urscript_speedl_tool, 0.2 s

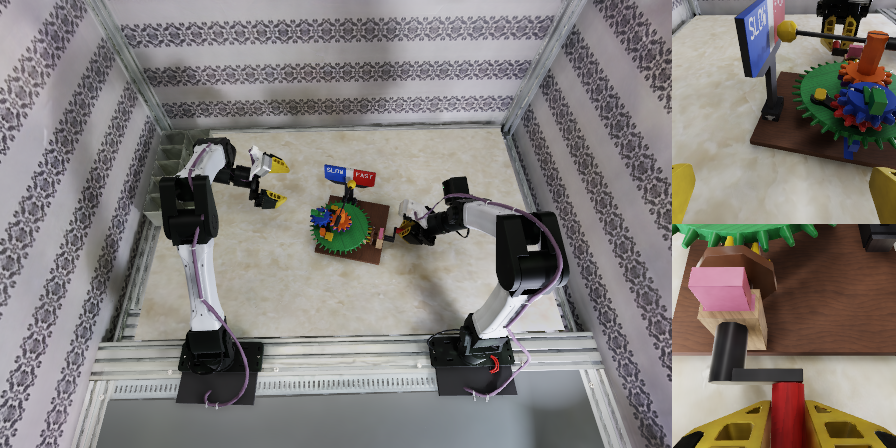R 179 904 496, -72 67 16, 22 0 97, 15. L -149 824 601, 95 30 -1, -1 1 -100, 89. Camera 957, -1 87 50, 100 1 0

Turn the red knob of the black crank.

speedl(in_tool([-0.030, -0.010, 0.029, 0.00, 0.00, 0.00]), a=5) # right
rq_move(223) # right
speedl(in_tool([0.000, 0.000, 0.000, 0.00, 0.00, 0.00]), a=5) # left
rq_move(9) # left
